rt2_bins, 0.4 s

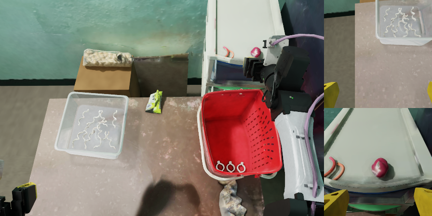R 620 -328 290, 89 -10 -44, -6 -99 11, 70. L 248 350 284, 65 -5 -76, -6 -100 1, 93. Camera 153 -1 864, 46 -2 -89, -1 -100 1

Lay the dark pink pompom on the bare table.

0 128 128 128 128 128 128 70 126 128 128 127 130 129 1
